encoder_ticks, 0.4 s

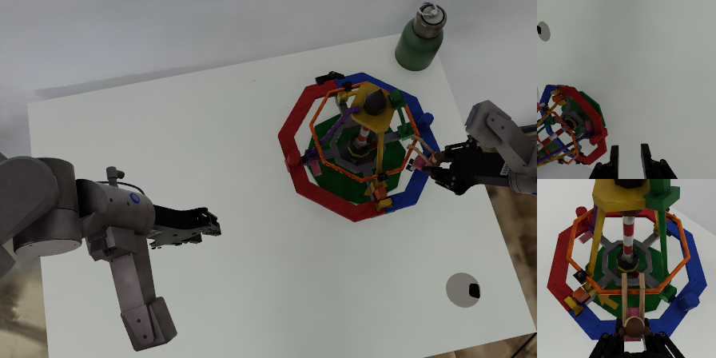R joints 63 94 -86 -110 60 14 30, 397 -293 116, 45 56 -69, 76 -65 -3, 20. L joints -119 56 117 -114 -8 -36 -52, 336 85 223, -1 -46 -89, -2 89 -46, 25. Camera 156 33 960, 31 -6 -95, -21 -98 0
2760,3113,1067,795,2730,2212,2389,20,698,2680,3376,750,1961,1643,1458,25

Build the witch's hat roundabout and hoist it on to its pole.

2758,3113,1064,795,2728,2210,2387,0,698,2680,3376,750,1961,1643,1458,26
